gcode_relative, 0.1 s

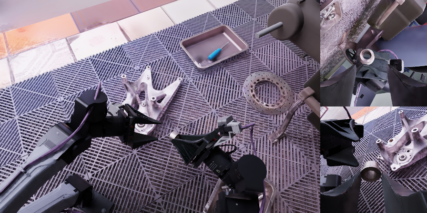R 276 29 263, 30 95 -2, 79 -26 -55, 32. L 262 104 268, 64 -64 -43, 66 18 72, 48. Camera 76 -23 804, 43 25 -87, 50 -86 0

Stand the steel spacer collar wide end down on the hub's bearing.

T1 G91 G1 X-0.1 Y0.0 Z0.4 A0.2 B-0.1 C0.0 S0.0
T2 G91 G1 X0.0 Y0.0 Z0.0 A0.1 B-0.2 C0.0 S47.7
